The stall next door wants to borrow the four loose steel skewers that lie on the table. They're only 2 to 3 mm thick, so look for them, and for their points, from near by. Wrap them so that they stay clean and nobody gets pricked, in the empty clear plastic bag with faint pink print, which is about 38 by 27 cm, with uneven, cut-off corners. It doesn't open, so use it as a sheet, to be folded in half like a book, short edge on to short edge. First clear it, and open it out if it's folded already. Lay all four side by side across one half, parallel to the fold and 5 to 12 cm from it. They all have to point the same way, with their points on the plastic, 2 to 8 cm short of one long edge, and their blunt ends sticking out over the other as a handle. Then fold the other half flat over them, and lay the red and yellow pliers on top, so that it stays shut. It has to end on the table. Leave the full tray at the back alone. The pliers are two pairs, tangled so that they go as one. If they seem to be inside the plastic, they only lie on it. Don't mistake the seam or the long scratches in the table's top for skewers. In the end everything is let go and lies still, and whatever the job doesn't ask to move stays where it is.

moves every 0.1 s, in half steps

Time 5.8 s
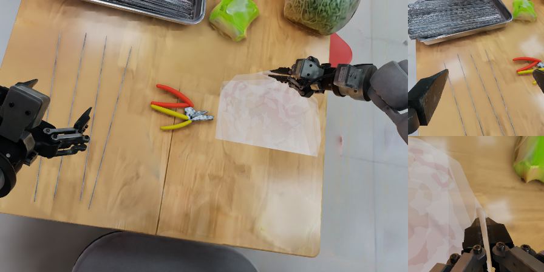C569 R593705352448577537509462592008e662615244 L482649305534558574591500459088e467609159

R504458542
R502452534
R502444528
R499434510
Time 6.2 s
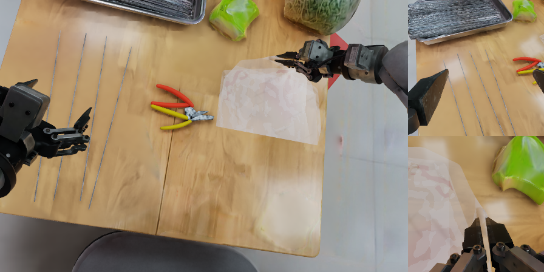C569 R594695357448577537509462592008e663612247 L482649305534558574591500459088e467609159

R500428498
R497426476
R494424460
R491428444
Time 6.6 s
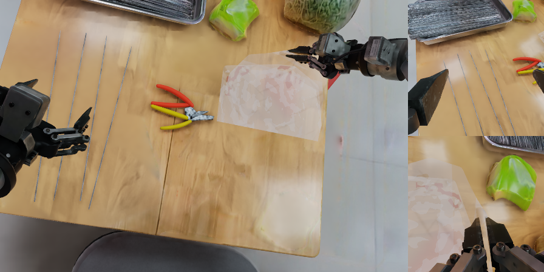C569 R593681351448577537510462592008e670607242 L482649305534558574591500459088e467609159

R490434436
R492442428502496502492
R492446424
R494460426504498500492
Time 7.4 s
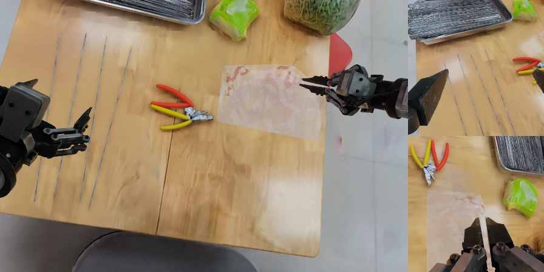C569 R591664327447574542509456589008e683595222 L482649305534558574591500459088e467609159

R492494430514498497492
R492498428518498497492
R492502428522498497492
R492510422524498497492
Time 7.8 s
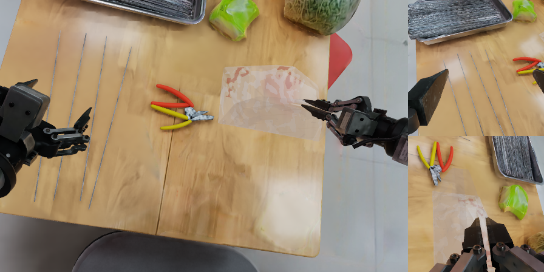C569 R590663316449568552508443582008e687588211 L482649305534558574591500459088e467609159

R489518420526498499492
R489524418526498497492
R489532418526498497492
R490534422528498498492
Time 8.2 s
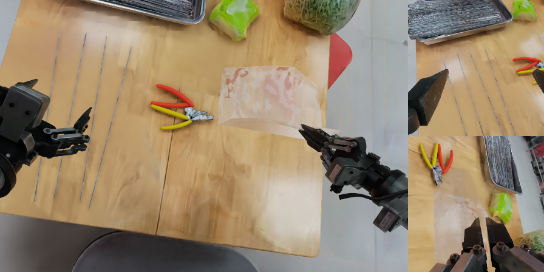C569 R589664302450552569506423563008e689581202 L482649305534558574591500459088e467609159

R492542424528498498492
R494548428528500496492
R494548432528500496534
R494546436526500497534
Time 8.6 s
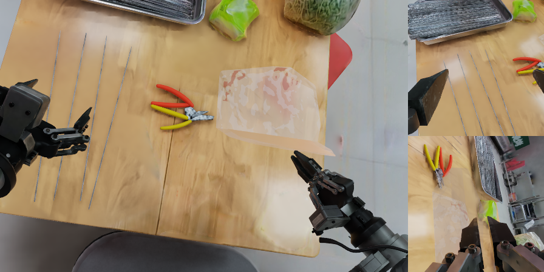C569 R587670290451535580504409542022e687586197 L482649305534558574591500459088e467609159

R496546436522500497529
R494544434520500497511e476546465
R497558440508500498500e476542469
R499570450496502500500
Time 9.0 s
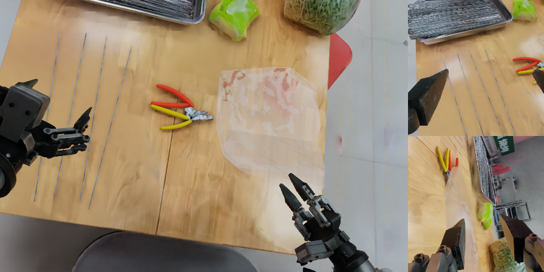C569 R586679279451526583503405532041e683594192 L482649305534558574591500459088e467609159

R498548470
R497552474486498501500
R497564476476498501500
R499544484484500501500
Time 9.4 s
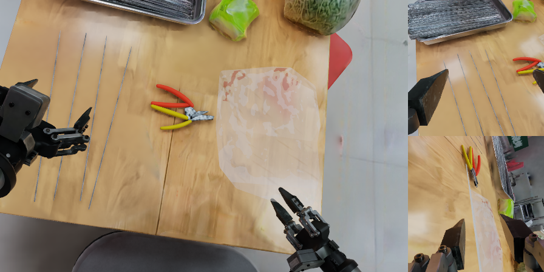C569 R586690274451535580504409542041e682597191 L482649305534558574591500459088e467609159

R497542490482500501500
R497560490472500502500
R496534472484498501500
R496504456
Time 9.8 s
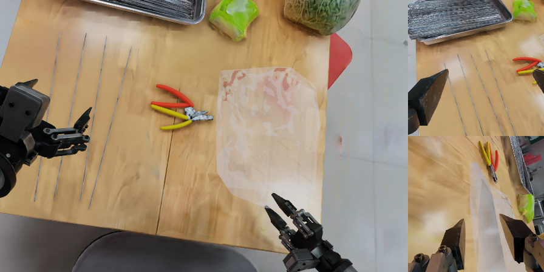C569 R586697270451544575505415552041e682597191 L482649305534558574591500459088e467609159

R495500446
R493498454
R494498464
R494500472
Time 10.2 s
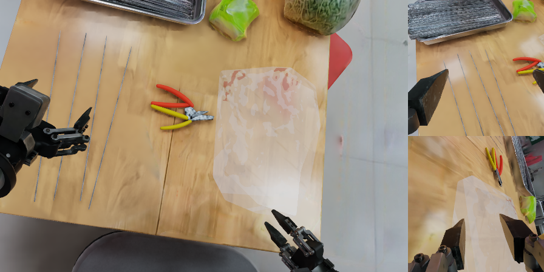C569 R585696262450544575504415553041e682595190 L482649305534558574591500459088e467609159

R495484476
R497470474
R495478482
R495494490
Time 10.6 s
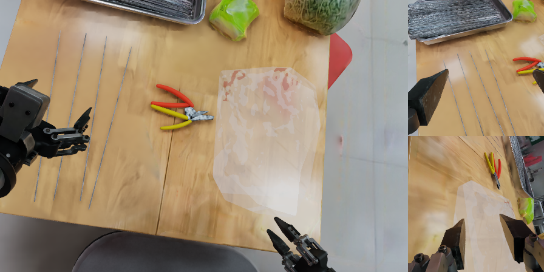C569 R585693259450544575504415553041e683593189 L482649305534558574591500459088e467609159

hold
hold
hold
hold
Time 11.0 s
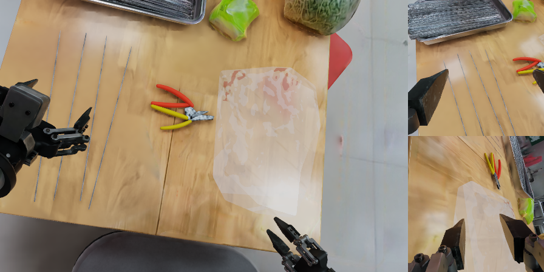C569 R585693259450544575504415553041e683593189 L482649305534558574591500459088e467609159

hold
hold
hold
hold
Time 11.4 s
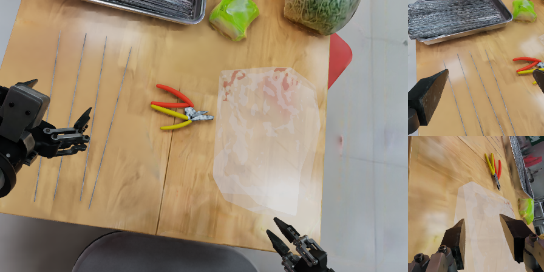C569 R585693258450544575504415553041e683592189 L482649305534558574591500459088e467609159

hold
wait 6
R503494514496500500500 L502502502
R508486528494498500500 L504506504498498502500
R514470563492496500500 L511516509494496502492e471494512
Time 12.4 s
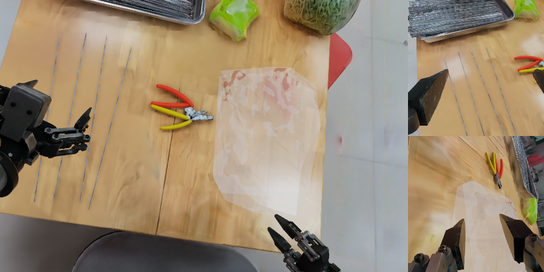C569 R585692260449547573504417556041e684591190 L482650305533559574592500460088e467609160

R521466587486496501500 L519522515492496502492e461496518
R525462617486494501500 L525536513490496503486
R527466631484490501500 L527540517490494503490
R532472640484490501500 L529548520488494503486
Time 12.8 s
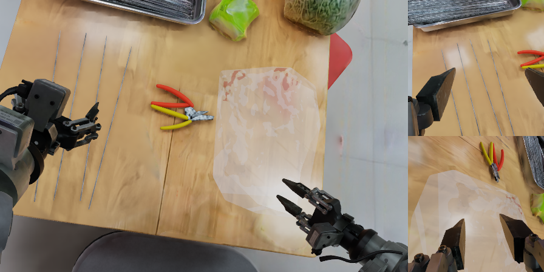C569 R590689281444558559500429570041e688585198 L486659309527565571594500465073e460611166

R534478642486490501500 L529554520490494503490e454514545
R536486642486492499500 L527560520490494503485e413484555
R536488646486492499500 L527570515486496505490
R534486644484490501495 L527574515486496505486
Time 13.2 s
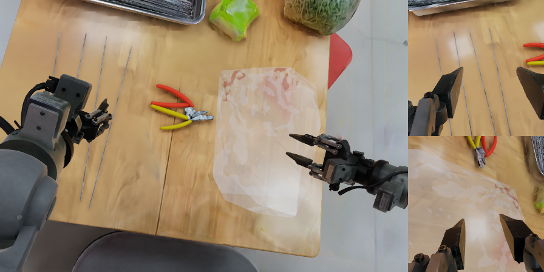C569 R596688305440567544494441581041e686592208 L490671313521571567596500470057e448612177

R536486646484490501495 L529574516488494503490e444508577
R536486648486492501495 L527576517486494503485e456514579
R534488646486492501500 L525576517486494503490
R531488628486492501500 L525572519488494503486
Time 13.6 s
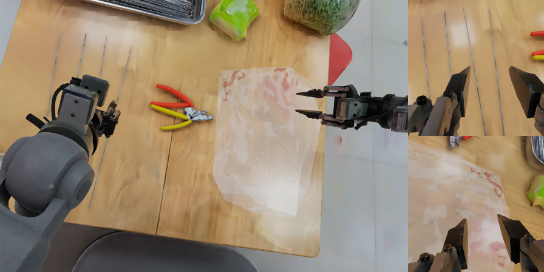C569 R602688329436572529487453587036e678603227 L495686317516578561597499476041e441616192

R529488617488494501500 L525572517488494503490e488526575
R519492583492496500500e454522581 L523568519488494503486e490524575
R511494559494498500500e465514556 L521564519488494503490
R506496530 L519558517490494503489
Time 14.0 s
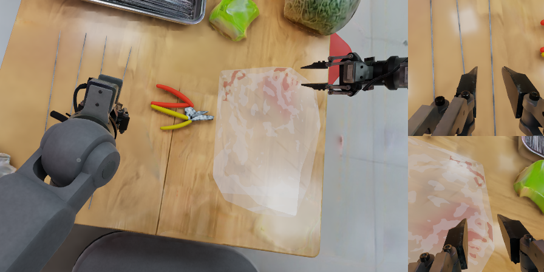C569 R605687343436573522483459590036e671607241 L500699320511583555598499481026e441622205

R503494516 L517554513492496502493e505520552
R500496504 L511544509494498502494e491504547
R498496502 L502536506
R498496502 L500526502
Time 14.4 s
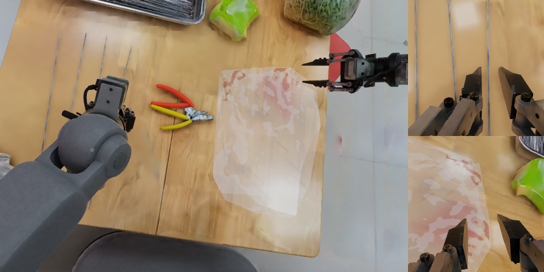C569 R606687344436573522483459590036e670607242 L501707322510584553598500482019e441624212

R498496502 L500518500
R498498502 L500508502e481486525
Le479484523
hold
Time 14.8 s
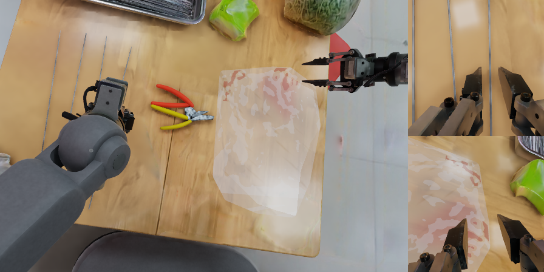C569 R605687344435573522484459590036e670607242 L501709322510584553598500482019e439622215

hold
hold
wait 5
L500504500
L500510498
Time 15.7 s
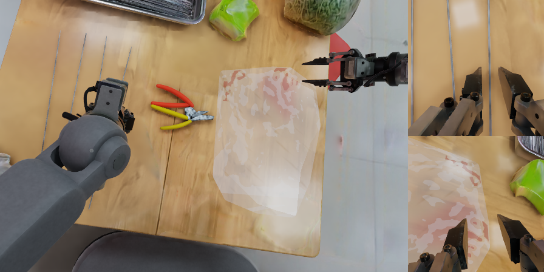C569 R605687344435573522484459590036e670607243 L501709322510585553598500483019e439622216

L500508498e479484525
L500506498e474478534
L498506502
L502508500
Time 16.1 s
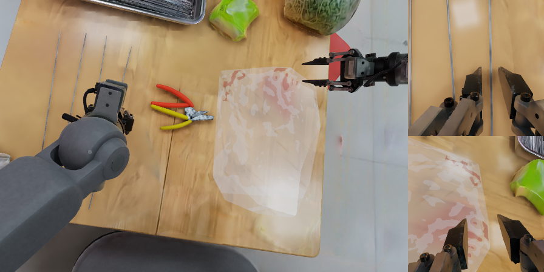C569 R605687344435573522484459590036e670607243 L501710322510585553598500483019e436619219

L502508500e487488523
L502506500e483484527
L500506500
L502508498
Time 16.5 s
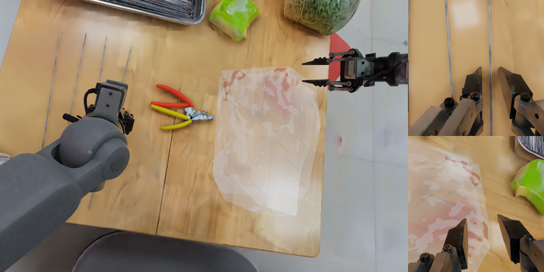C569 R605687344435573522484459590036e670607243 L501711322510584553598500482019e434617223

L500510498
L500512496e491488521
L500500500500500500500
L500500500
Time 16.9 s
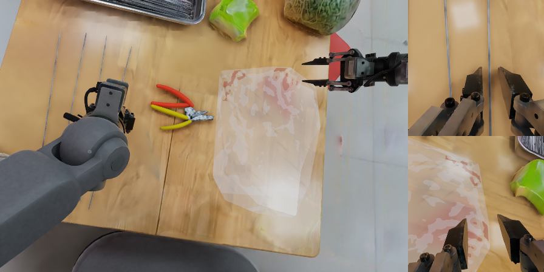C569 R605687344435573522484459590036e670607243 L502711323510584554598499483018e433616225

hold
hold
L502506498500500498492
L502508498500500498492e502504498
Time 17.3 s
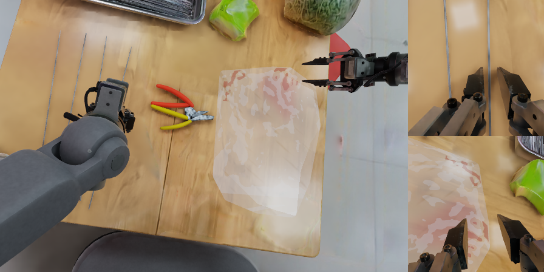C569 R605687344435573522484459590036e670607243 L502712323511584554598499483014e433616225

L500510498500500500484
L496510496500498502488
L494508496498498502495
L498506494e494494508
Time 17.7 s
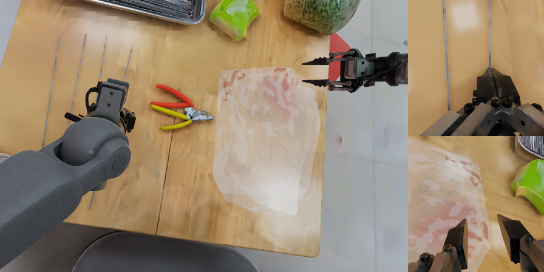C569 R605687344435573522484459590036e670607243 L502712324510583554599499483002e434617225

L498498494e489488511
L498488494
L500478496
L504470500
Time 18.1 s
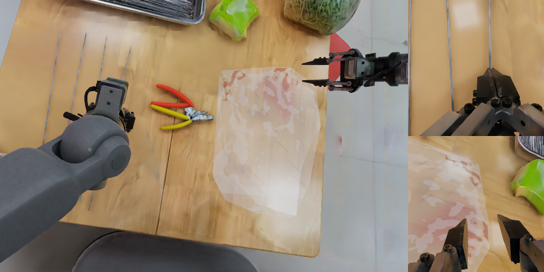C569 R605687344435573522484459590036e670607243 L502709323509584553599499484002e432615227

L502480500
L502492500e492490506
Le494492506
hold
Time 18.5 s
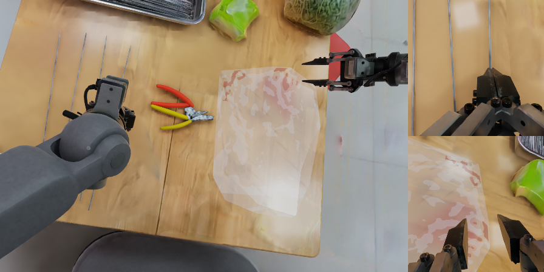C569 R605687344435573522484459590036e670607243 L502708323510584553599499483002e430613228

hold
hold
L506490498502504500499
L510482497
L529474484500516500499
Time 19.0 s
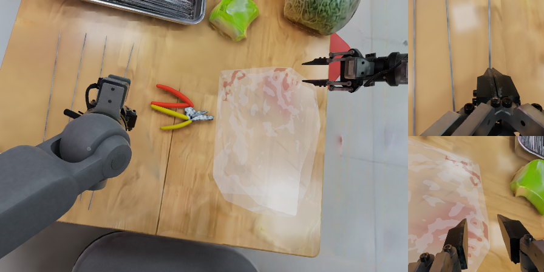C569 R605687344435573522484459590036e670607243 L502706323510584554598500482002e430612228

L547466473498528500499e477466523
L572462466500542500499e478464533
L594466457500554498499
L605482448500558498499
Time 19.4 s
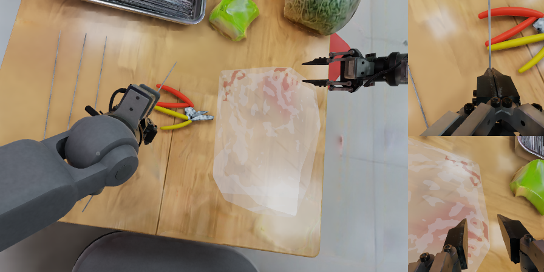C569 R605687344435573522484459590036e670607243 L516700316526584548589499454002e426606233

L603492450500560500499
L605498446498560500499
L603498450500560502499e518504567
L601502450500560502499e526506577
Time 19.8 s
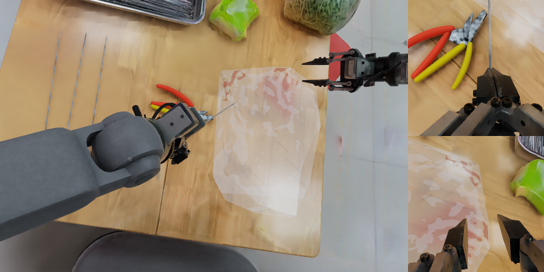C569 R605687344435573522484459590036e670607243 L541698303545584529555499417002e430608245

L599502452500560502499
L599504452500560502499
L599506452500560500499
L586518459502552502499
